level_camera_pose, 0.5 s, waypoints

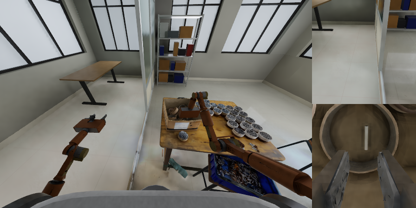R 279 632 521, 1 100 0, 100 -1 4, 18. L -444 514 474, 2 16 99, 100 1 -2, 84. Base. Camera 719, 0 64 77, 100 0 0
R570658380501600500600499504018 L389629369502516599600501498084 B500500500

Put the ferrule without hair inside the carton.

R570632381500600500600500504018
